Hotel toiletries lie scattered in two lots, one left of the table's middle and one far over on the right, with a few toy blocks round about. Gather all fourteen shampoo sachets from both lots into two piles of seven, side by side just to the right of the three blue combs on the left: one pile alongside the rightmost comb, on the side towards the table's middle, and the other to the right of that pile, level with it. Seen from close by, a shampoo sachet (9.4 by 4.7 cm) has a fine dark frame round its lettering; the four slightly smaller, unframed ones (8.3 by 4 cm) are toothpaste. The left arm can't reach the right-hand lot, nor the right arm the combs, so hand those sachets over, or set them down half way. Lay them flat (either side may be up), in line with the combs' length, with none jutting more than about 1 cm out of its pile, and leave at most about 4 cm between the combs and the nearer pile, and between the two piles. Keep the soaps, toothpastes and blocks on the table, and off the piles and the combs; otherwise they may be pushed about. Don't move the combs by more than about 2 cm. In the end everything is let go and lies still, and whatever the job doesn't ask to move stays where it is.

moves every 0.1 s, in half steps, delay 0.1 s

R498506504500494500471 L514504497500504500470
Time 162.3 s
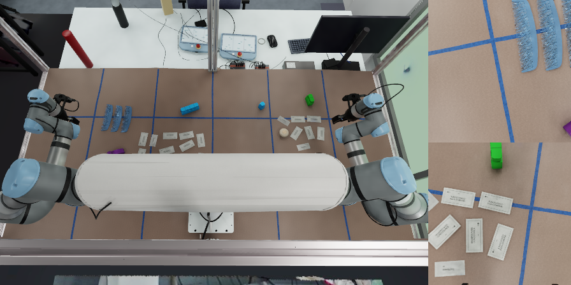C568 R691830415499599512599499514088 L303832406496600500598504479088

R498510506500490500471 L526510497500508500470
R493524520498472498471 L578522488500522500470
R488534535498458496490 L625534482500534498490
R482550547496444496483 L673550474500544498481
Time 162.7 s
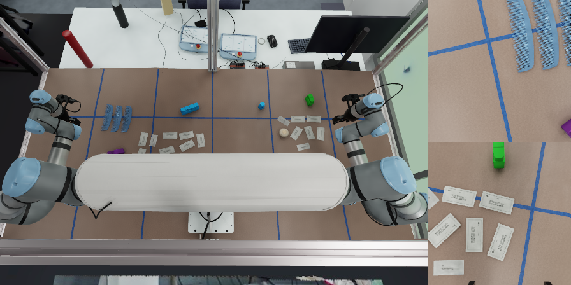C568 R691831415499599512598499519067 L307833406496600500597504476071

R481564555496434496500 L705562468500550498495
R479578561496428496500 L725574465498554498500
R477590563494426496500 L734584463498556498500
R477600565494424494500 L738594462498558498500
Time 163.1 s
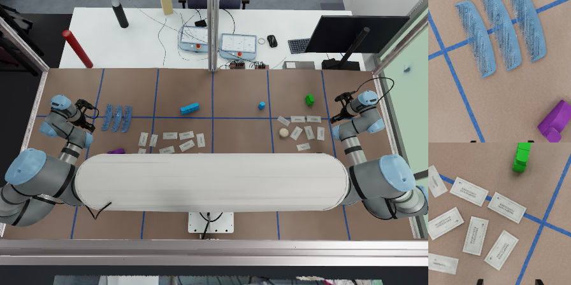C568 R689838421498600509590498543058 L329840403497600500590503457058

R477606565494424494500 L740600460500558498500
R477612565496424494500 L742606460500558498500
R477616565496426494500 L746610462500558496500
R475618565496426496500 L746610462500558496500
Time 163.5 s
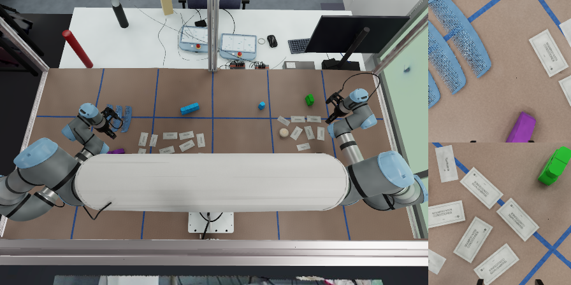C568 R687851429497600506572498569058 L358852399497600500577502437058

R475618563496426496500 L746612462500558496500
R475614563494424496500 L746608460500558496500
R477612563494424496500 L744608460498558498500
R477604565494424494500 L744600460498558498500
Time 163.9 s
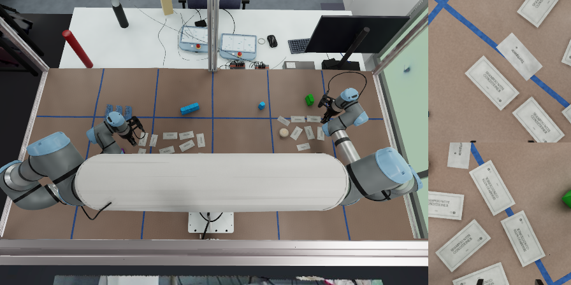C568 R684865436498600503548498588058 L387865395499600501560501420058

R477596565496426494500 L742594460498556498500
R479584559496436496500 L722582463498548498500
R481574553498448496500 L701570466500540498500
R484558541498464498500 L651554475500528498500
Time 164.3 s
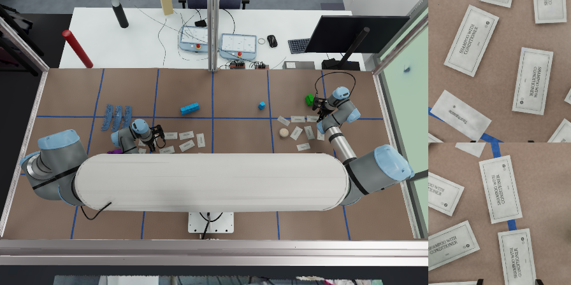C568 R682877444499600500520500598058 L415877390499600500540500408058

R487544529500478498500 L609542481500518500500
R491528518500488500500 L568526489500510500500
R495516512500494500500 L538516494
R496508506 L520508497
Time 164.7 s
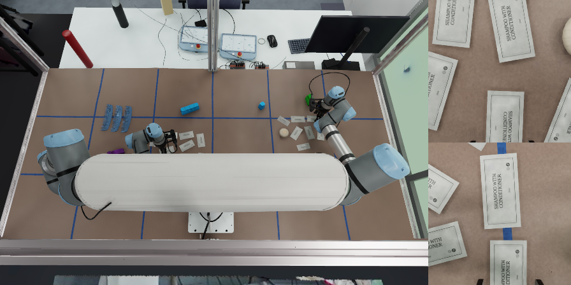C568 R681882447500600500508500600058 L430882388500600500531500405058

R496504504 L508504498
R496502502 L504502500
R496502502
hold
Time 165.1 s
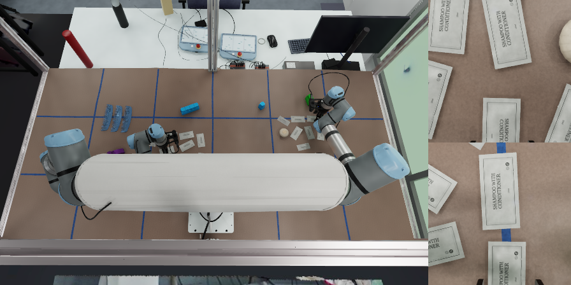C568 R681883448500600500508500600058 L432883387500600500531500405058

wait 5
L500502500
R502502498 L500504500
R502504498 L500506500
R502506498 L500508502
R502508496 L502508502500502500500
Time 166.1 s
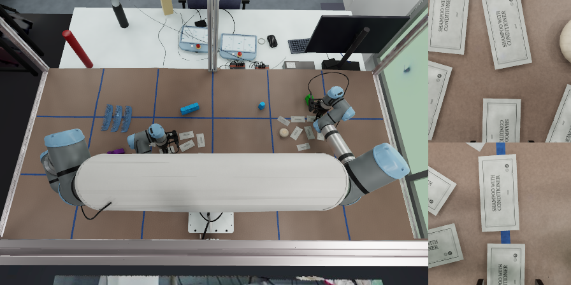C568 R680883448500600500507500600058 L432883388500600500531500405058

R502510496 L504508502
R502510496 L504508500
R502510496 L506508500
R502508496 L504508500
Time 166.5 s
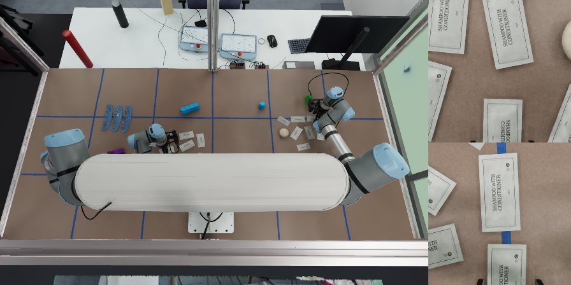C568 R680884448500600500507500600058 L432884388500600500530500405058

R502508496 L504508500
R502508498 L504508500
R502508498 L504508500
R502508498 L504508500
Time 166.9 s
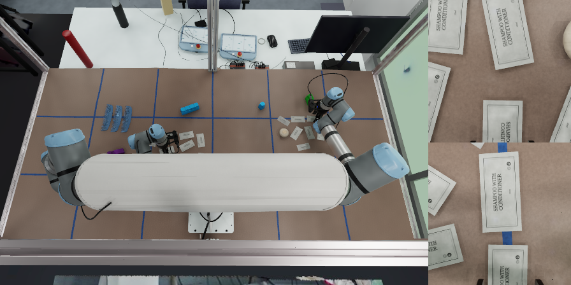C568 R680885448500600500507500600058 L432885388500600500530500405058

R500508498 L504508500
R500508500 L502508500
R500508500 L502508500
R500508500 L502508500
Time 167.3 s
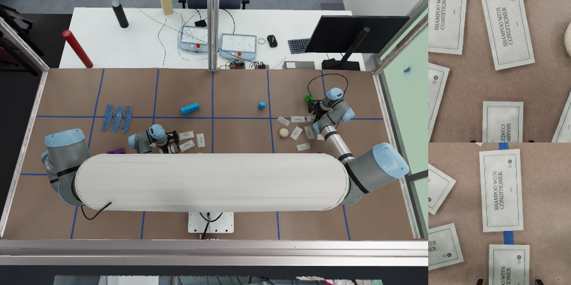C568 R680886447500600500507500600058 L432886388500600500530500405058

R500508500 L504508500
R500508500 L504508498
R500508500 L504508498
R500508500 L504508498
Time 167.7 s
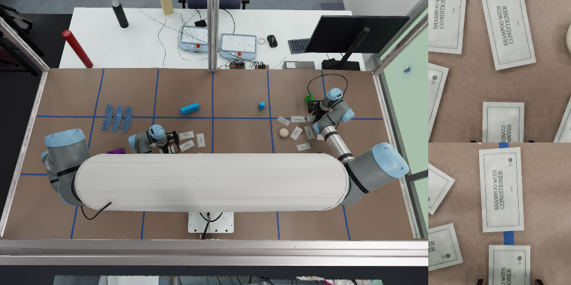C568 R680887447500600500507500600058 L432887388500600500530500405058

R498508500 L502508500
R498508500 L502508500
R498508502 L502508500
R500506502 L502508500
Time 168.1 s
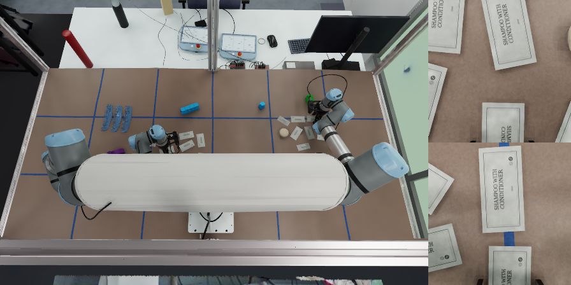C568 R680888447500600500507500600058 L432888388500600500530500405058

R500506502 L504508500
R500506500 L504508500
R500506500 L504506500
R500506500 L504506498
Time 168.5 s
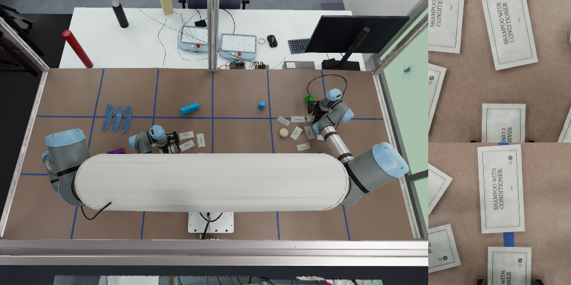C568 R680889448500600500507500600058 L432889388500600500530500405058

R500508500 L504506498
R500508500 L502506498
R500500500 L500500500
L500500500
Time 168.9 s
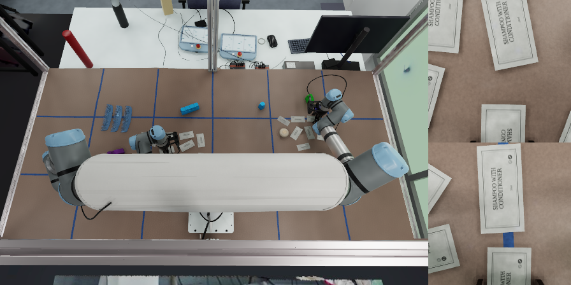C568 R680889448500600500507500600059 L432890388500600500530500405058

R500498500
R502492498
R502494498
R502494498
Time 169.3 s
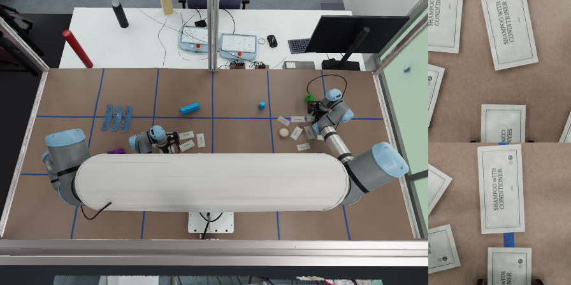C568 R680889448500600500507500600058 L432890388500600500530500405058

R502496498
R504496500
R504498500
R504498500
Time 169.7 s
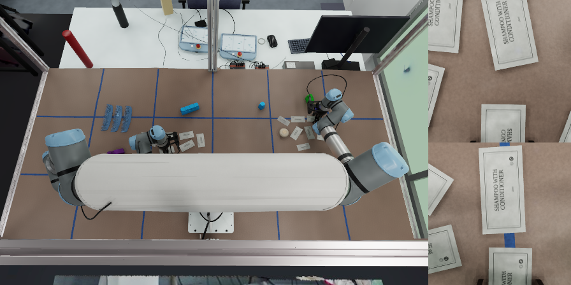C568 R680889447500600500507500600058 L432890388500600500530500405058

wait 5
L502502500
hold
L502504500500502500500
L502504500
L502506500
L502508500
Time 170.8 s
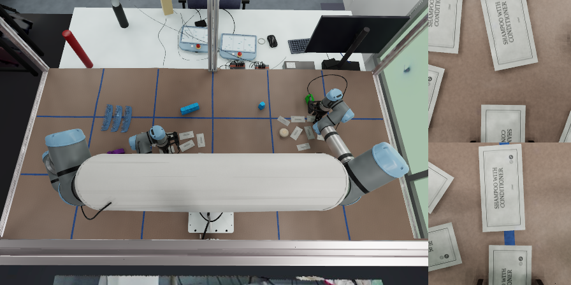C568 R681888447500600500507500600058 L432890388500600500529500404058

L502508500
L502508498
L500500500
hold
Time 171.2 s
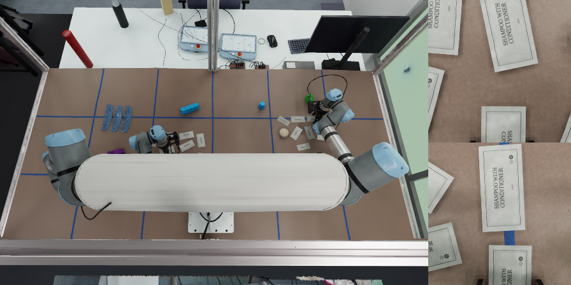C568 R681888447500600500507500600058 L432890388500600500529500404059

L500498500
L500496500
hold
hold
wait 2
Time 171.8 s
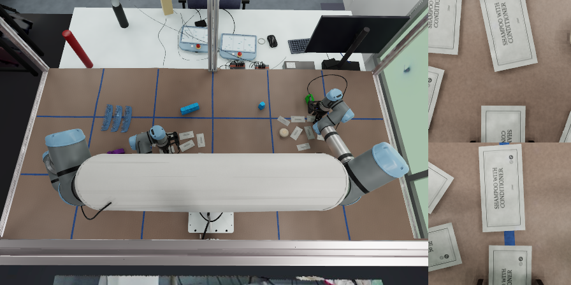C568 R681889447500600500507500600058 L432889388500600500529500404059

hold
hold
R498500502 L500500498
R496502502
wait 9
R502498500 L500498500
hold
hold
hold
hold
hold
R502498500500500500480 L498498500500500498480
R500498500500500500480 L500498502500500498480
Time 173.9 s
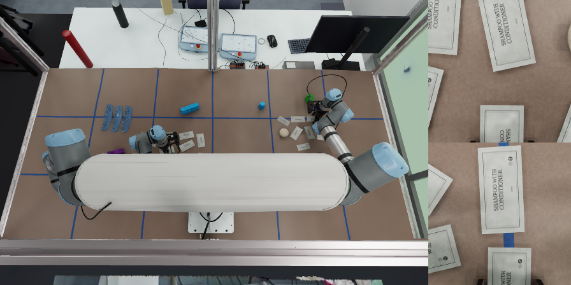C568 R680889448500600500507500600058 L432889388500600500529500404059

R500498498500500500474 L500498502500500498474
R500498498500500500474 L500498502500500500474
R500486500500500500482 L500486502500500500480
R500474500500500500483 L500474500500500500482
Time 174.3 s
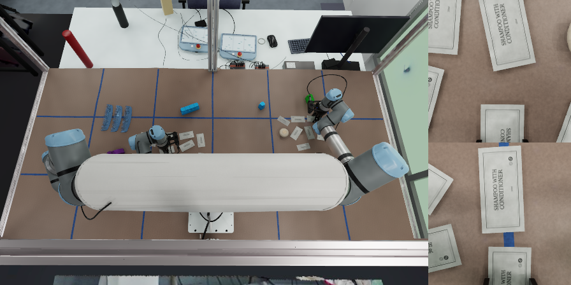C568 R680888447500600500507500600045 L432889388500600500529500404046

R500454500500500500479 L500454500500500500479
R500438500500500500479 L500436500500500500479
R500446500500500500479 L500446500500500500479
R500460500 L500460500
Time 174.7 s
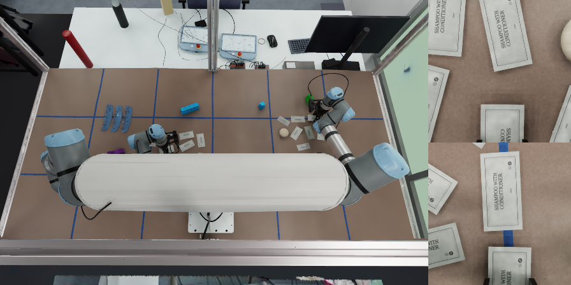C568 R680884447500600500507500600045 L432884388501600500529500404046

R500476500 L498476500
R500488500 L498488500
R500496500 L498494498
L500498498
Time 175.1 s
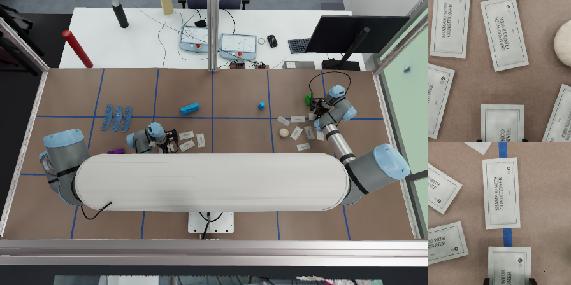C568 R680880447500600500507500600045 L432880388501600500529500404046

hold
hold
hold
hold
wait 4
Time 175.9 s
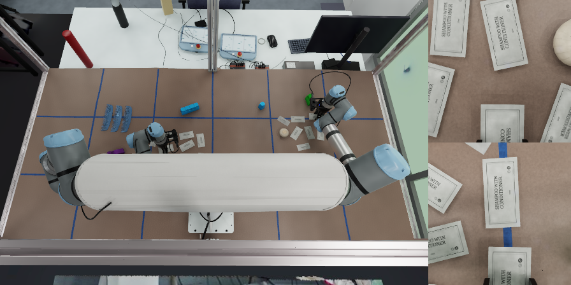C568 R681880447500600500507500600045 L432880388500600500529500404046

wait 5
R484490497500506500490 L494500506500496500490
R470482495500510500490 L488500511500490500490
R415478484500528500490 L471500531500476500490
R367480472500544500490 L452500550500464500490
R318486463500558500490 L435500569500452500490
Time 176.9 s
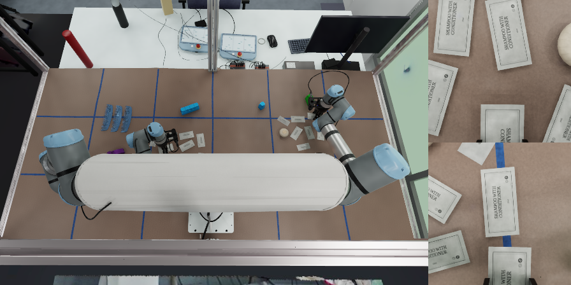C568 R676878447500600500512500599045 L431880389501600500533500405046

R284490454500568500490 L424500580500446502490
R263494451500572500490 L416500588500442502490
R251496448500576500490 L412500590500440502490
R245498446500576500490 L410500592500438500490
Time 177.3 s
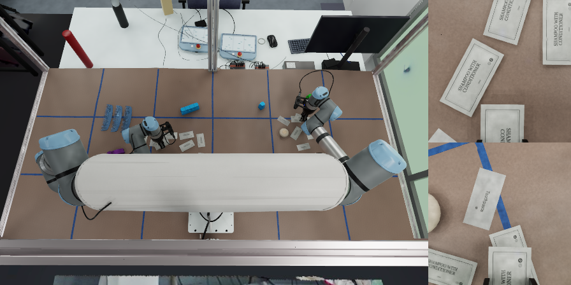C568 R652877442500600500537500593045 L423880398500600500552500414046

R241498448500576500490 L410498594500438500490
R241498446500576500490 L412498594500438500490
R239498446500576500490 L412498594500438500490
R239498446500578500490 L412498594500438500490
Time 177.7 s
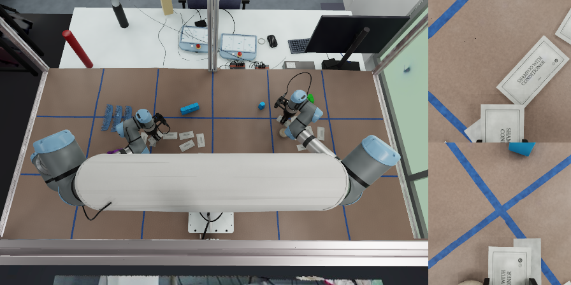C568 R621877437500600500565500576045 L413880409500600500572500430046

R239498446500578500490 L410498594500436500490
R239498446500578500490 L411498596500436500490
R239498446500576500490 L411498596500436500490
R239498448500576500490 L411498596500438500490
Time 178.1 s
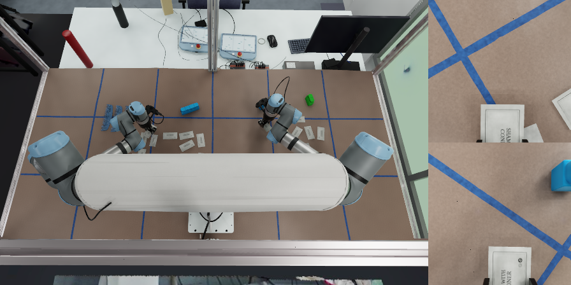C568 R590877431500600500585500552045 L402880420500600500587500451046

R239498448500576500490 L410498594500438500490
R241500448500576500490 L412498594500438500490
R243504448500576500490 L412500594500440500490
R265512451500564500490 L420508586500448500490
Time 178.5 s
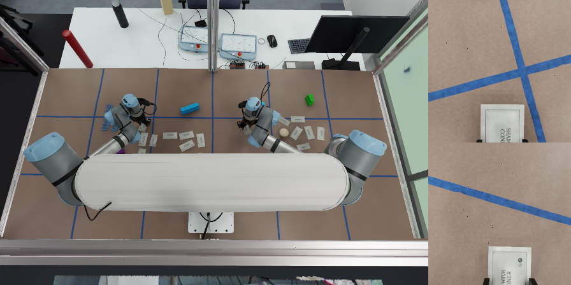C568 R558877425500600500597500523045 L392881431500600500597500475046

R288522456500552500490 L428514578500458500490
R340534466500534500490 L445524559502472500490
R385544476500520500490 L460530544502484500490
R429550485500510500490 L473536527502490500490
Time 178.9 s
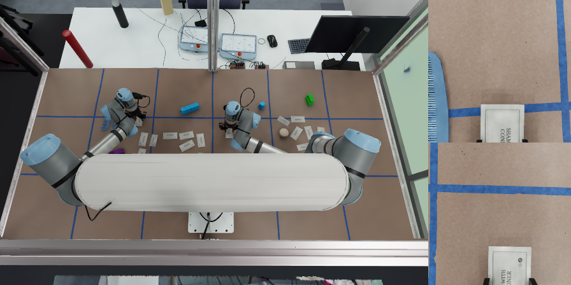C568 R533879420500600500600500500045 L384882440500600500600500493046

R462552492 L485538517
R480546497 L490532508
R492538498 L496528504
R496528500500502500514 L500520500500500500514
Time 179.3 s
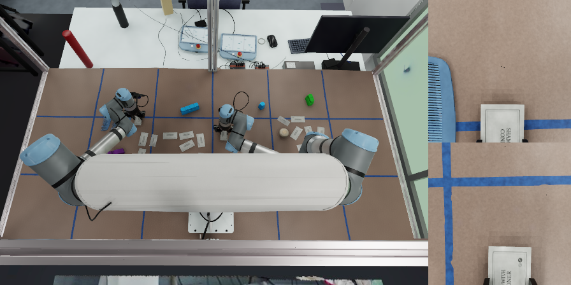C568 R526885418500600500600500497045 L381886443500600500600500497046

R498518500500500500514 L500514500500500500513
R500510500500500500514 L500508500500500500513
R500506500500500500514 L500504500500500500513
R500502500500500500511 L500502500500500500512
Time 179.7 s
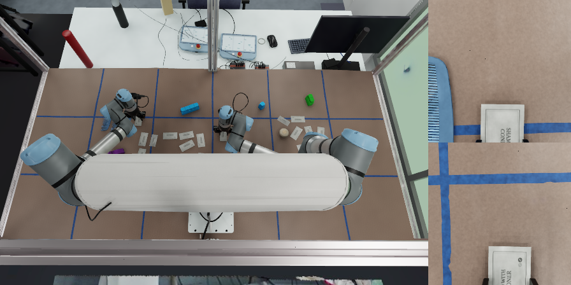C568 R526887418500600500600500497053 L381888443500600501600500497053

hold
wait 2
R500456500 L500478500
R500414500 L500454500
R514390501500504500500 L514444497
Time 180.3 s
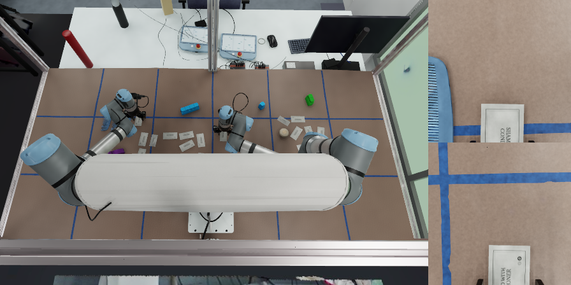C568 R526887418500600500600500497058 L381888443500600500600500496059

R530380505500506500500 L526440495
R586406506500514500500 L583456484
R638436505500522500500 L637470475
R689462507500528500500 L691484467
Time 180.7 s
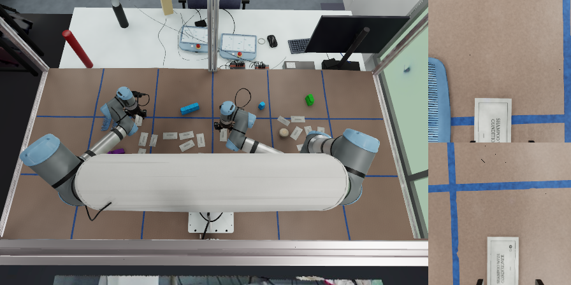C568 R529874418500600500600500494058 L385882442500600500600500497059

R723478507500534500500 L730490461
R743488506500536500500 L752494456
R751492506500536500500 L762496453
R755494506500536500500 L768496451
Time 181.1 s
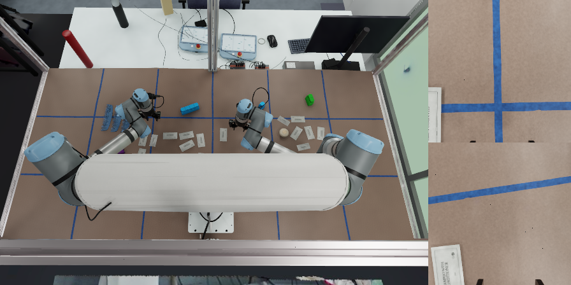C568 R553871419500600500598500482058 L410881438500600500600500497059

R757494506500538500500 L770498451
R759494506500538500500 L772496451
R759494506500538500500 L774498451
R759494506502538500500 L772498449
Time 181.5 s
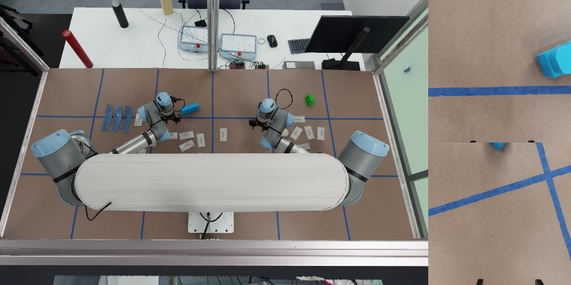C568 R584871420500600500594500467058 L443880433500600501600500496059

R759496506502538500500 L772498449
R759506506502538500500 L772498449
R757518506500538500500 L772498451
R736542505500532500500 L770502451
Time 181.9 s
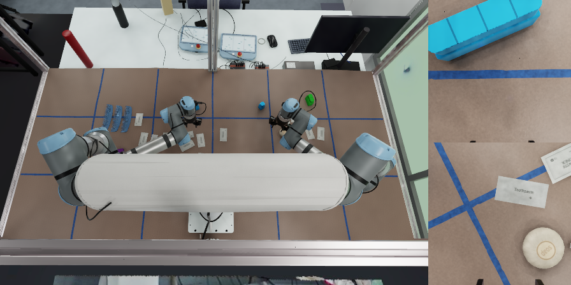C568 R614871421500600500588500453058 L476881427500600501600500496059

R716562502500528500500 L770504451
R664576500500518500500 L746518454
R618584500500512500500 L724532459
R574576498500506500500 L669538468
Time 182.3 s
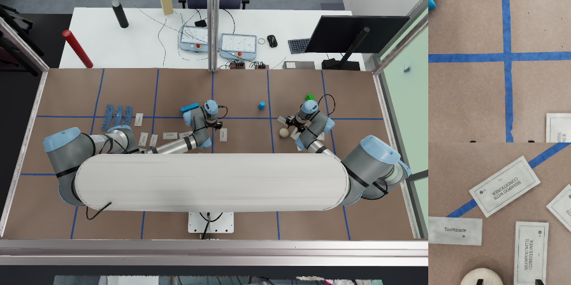C568 R640877422500600500582500443058 L507882422500600500600500497059

R544566500 L621540476
R524546499 L573530484
R512530497 L540520492
R504516500 L520510497
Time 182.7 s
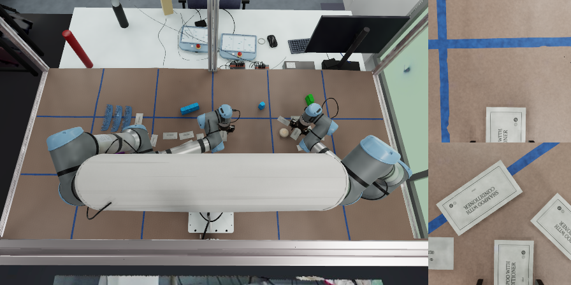C568 R647885422500600500581500441058 L524886419500600500600500497059

R502506500 L510504500
L504502500
hold
hold
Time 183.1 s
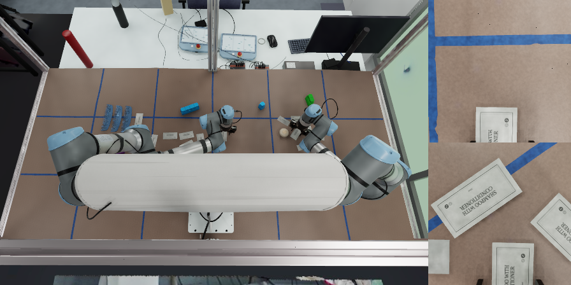C568 R647887422500600500581500441058 L526888418500600500600500497059

hold
L498498500
hold
L496498500
L496500500
L494502500
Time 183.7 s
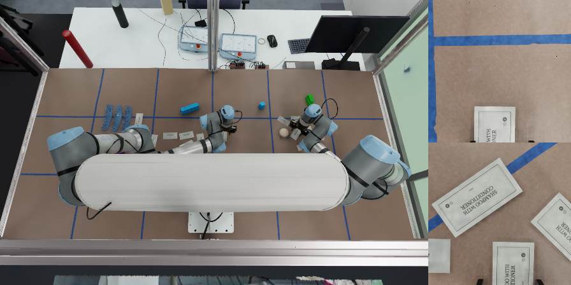C568 R647887422500600500581500441058 L526887418500600501600500497059

L496502502
hold
hold
hold
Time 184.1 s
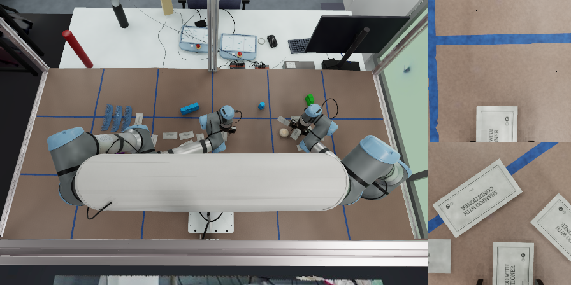C568 R647887422500600500581500441058 L526887418500600500600500497059

R506510500 L494504498
R510518500500502500500 L490506492
R510516500 L490512492
R508514500 L494514492
R504510500 L498514494
R500506500 L502510494
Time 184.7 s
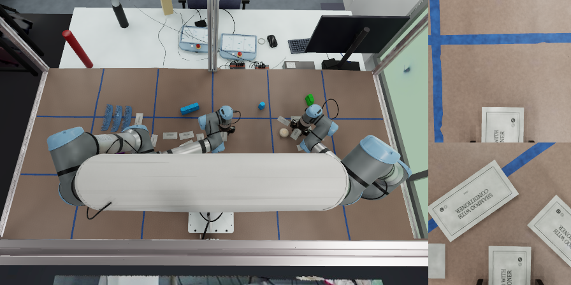C568 R648888422500600500580500441058 L524888418500600501600500497059

R498504500 L502510494
R498504498 L502506494
R498502500500500500480 L502504494498500500480
R498502500500500500480 L502502494498500500480
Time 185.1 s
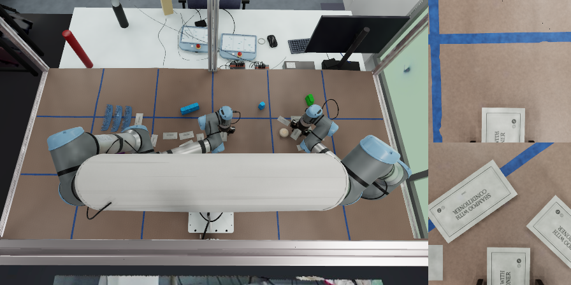C568 R648889422500600500580500440058 L524889418500600501600500497059

R498500500500500500474 L502502494498500500474
R498498500500500500474 L502500496498502500474
R500486500500500500482 L502486498500502500479
R500472500500500500483 L502472498500502500482
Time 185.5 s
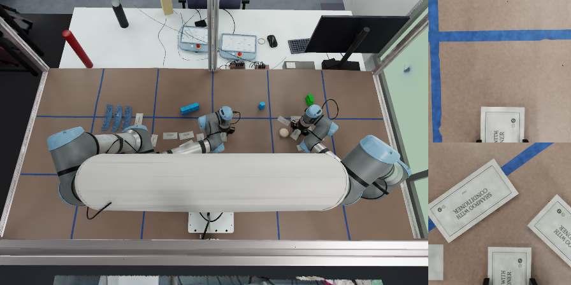C568 R648889422500600500580500440046 L524890417500600500600500497046

R500450500500500500479 L502450498500500500478
R502432500500500500479 L502432500500500500479
R504442500500500500479 L498442504500500500479
R504456500 L496456508
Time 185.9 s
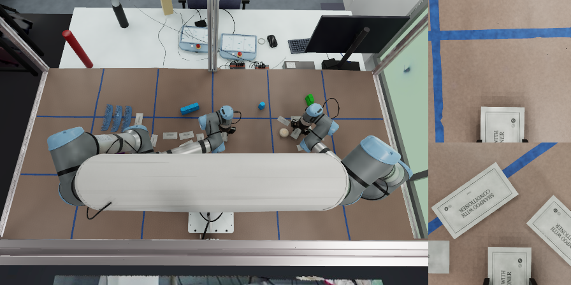C568 R648884422500600500580500441045 L525885416500600499600500496046

R504474500 L496472506
R504486500 L496484506
R504492500 L496490506
R502496500 L496494506
